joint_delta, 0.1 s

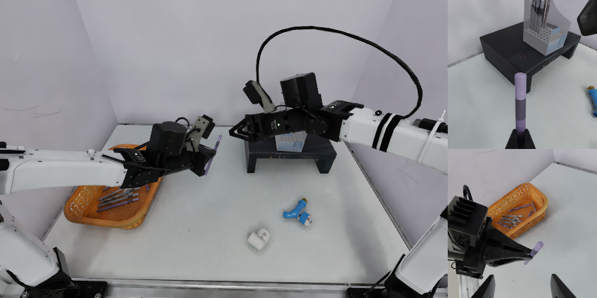R joints 41 95 85 -19 -28 13, 321 -20 304, 27 86 -43, 78 -46 -43, 47. L joints -50 89 57 9 -7 -4, 325 50 219, 68 -61 -40, -66 -75 1, 7. Camera -169 10 668, 75 1 -66, 2 -100 1

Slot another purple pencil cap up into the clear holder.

R523605607526539534501 L500483499562483470493
